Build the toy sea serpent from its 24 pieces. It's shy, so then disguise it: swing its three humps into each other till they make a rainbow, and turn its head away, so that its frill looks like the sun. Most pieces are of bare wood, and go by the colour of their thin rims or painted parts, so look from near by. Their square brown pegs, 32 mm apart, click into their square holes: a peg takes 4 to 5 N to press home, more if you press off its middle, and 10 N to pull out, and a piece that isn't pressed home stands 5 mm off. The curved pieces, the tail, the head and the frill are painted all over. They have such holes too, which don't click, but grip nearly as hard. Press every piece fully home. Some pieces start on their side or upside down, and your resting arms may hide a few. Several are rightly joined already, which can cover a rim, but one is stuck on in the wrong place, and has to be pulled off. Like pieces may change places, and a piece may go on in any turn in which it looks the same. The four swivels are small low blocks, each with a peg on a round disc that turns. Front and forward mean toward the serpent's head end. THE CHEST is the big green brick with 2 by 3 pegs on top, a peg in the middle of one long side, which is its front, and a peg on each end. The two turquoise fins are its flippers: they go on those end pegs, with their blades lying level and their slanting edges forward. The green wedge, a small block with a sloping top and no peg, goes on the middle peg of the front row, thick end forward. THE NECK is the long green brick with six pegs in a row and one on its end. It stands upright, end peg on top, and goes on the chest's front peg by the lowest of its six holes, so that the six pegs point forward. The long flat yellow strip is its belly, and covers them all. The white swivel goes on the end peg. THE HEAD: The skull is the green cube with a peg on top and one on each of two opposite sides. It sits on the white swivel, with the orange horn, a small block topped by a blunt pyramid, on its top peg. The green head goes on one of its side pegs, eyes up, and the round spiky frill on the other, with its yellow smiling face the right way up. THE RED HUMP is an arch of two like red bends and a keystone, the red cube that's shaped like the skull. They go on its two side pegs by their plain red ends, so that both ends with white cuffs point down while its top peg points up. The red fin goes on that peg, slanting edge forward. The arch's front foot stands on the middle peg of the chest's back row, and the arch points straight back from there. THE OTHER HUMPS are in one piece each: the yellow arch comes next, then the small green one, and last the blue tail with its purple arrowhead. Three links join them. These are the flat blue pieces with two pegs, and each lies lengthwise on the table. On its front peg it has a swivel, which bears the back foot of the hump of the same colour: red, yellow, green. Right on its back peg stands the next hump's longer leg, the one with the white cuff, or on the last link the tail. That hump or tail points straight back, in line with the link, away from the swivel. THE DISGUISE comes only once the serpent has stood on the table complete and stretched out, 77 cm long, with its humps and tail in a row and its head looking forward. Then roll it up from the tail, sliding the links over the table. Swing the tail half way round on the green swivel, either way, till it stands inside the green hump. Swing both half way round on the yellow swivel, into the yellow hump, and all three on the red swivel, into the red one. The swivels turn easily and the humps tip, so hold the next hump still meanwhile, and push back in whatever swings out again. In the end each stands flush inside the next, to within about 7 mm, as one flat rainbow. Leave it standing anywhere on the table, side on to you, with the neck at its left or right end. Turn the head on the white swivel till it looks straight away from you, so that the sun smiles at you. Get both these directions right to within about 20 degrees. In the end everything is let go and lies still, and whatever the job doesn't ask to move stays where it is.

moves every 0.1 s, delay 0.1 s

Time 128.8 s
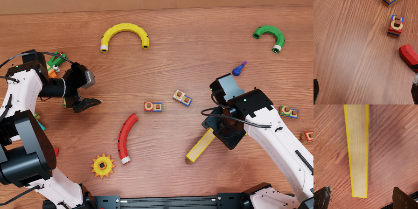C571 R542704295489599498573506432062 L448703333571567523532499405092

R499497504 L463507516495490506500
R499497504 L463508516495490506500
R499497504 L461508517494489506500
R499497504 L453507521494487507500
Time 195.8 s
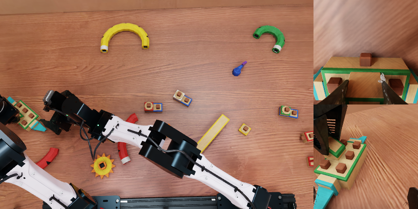C571 R405717322411533531536509593091 L376723315502600499422502563031

L509524490493501496490
L509524490492501497490
L509524490493501498490
L509524489494501498490
L508524488495500497490
L508524488496501496490
L509524489495501494490
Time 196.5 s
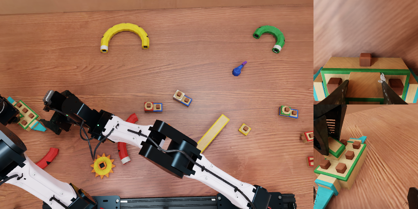C571 R405717322411533531536509593091 L376723315501600500422501563031

L508524489494501492490
L508524490493501492490
L507524492491501493490
L508524491493501495490
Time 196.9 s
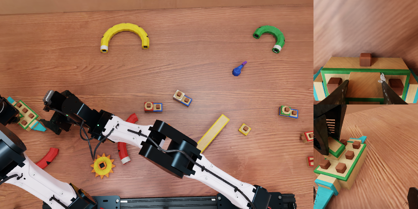C571 R405717322411533531536509593091 L376723315502600500423502563031

L508524491494501497490
L505513495497500499490
L501502499500500502490
L501503499
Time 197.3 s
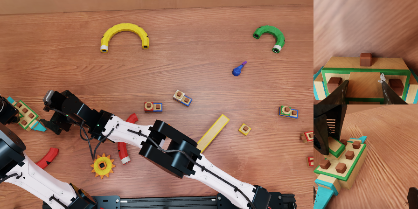C571 R405717322411533531536509593091 L376723315503600499423503563031

L502503499
L502503499
L501503499
L501503499
L501503499
L502503499
L502503499
L502503499
L501503499
L502503499
L501503499
L501503499
L501502499500500500490
L500500500
L500500500500500500514
L500500500500500500509
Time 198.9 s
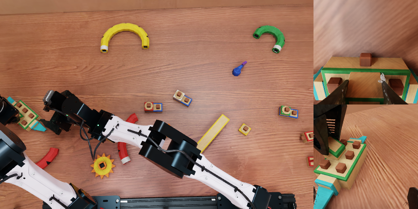C571 R405717322411533531536509593091 L376723315503600500423502563031

L500500500500500500507
hold
L499498501
hold
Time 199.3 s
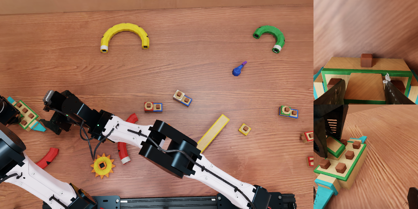C571 R405717322411533531536509593091 L376723314503600499423503563039

hold
R510497498498504499466 L497484504502500502500
R520495497497507498466 L494469506504500504500
R517490498498507499483 L492470508505500505500
R515470500499508503500 L488459512507500507500
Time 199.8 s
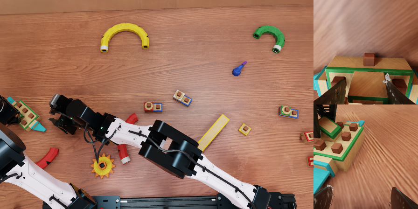C571 R411725320415541533540509591058 L376721315503600499423503563039

R517458500500510505500 L488448512508500508500
R514461501500509505500 L488452512509500508500
R521464501499512504500 L492452509508503510500
R530469499497515503500 L498453503505507510500
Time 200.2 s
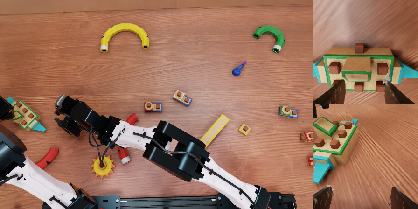C571 R415720319417540538545510589058 L374714316500600502423499563039

R535472499496517502500 L500453502504509510500
R537468500497519503500 L503465500503512512500
R539467501497521503500 L507480497501515512500
R538470502497520503500 L513492492498516510500
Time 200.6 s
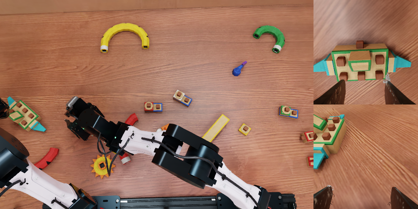C571 R427717317424545548558511581058 L374707315495600503427494568039

R539472502497521503500 L513496493497517510500
R543477501497521502500 L509493495498517511500
R541480500497520502500 L507488498500516512500
R542480500497521502500 L506485498500517513500
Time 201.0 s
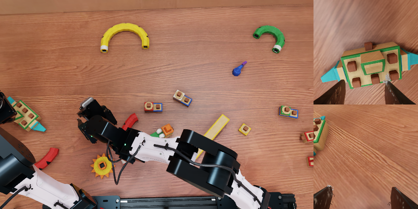C571 R442713315436548560573512567058 L379709312487599501440491579039

R543480500497522503500 L506486498500518513500
R541481501497521503500 L506487498500517512500
R542481501497521503500 L506488497500517512500
R544482500497522503500 L507489497500517513500
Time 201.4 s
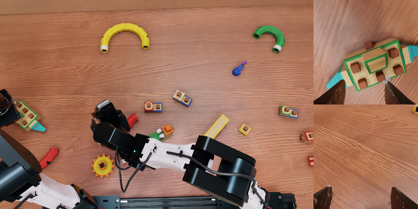C571 R453712314448552567583512555058 L380709312480598504452487587039

R541482500498521503500 L507489498499516512500
R541482500499521504500 L507488498499517512500
R544483499499522504500 L506489498499517513500
R542485499499521503500 L506489497499516512500
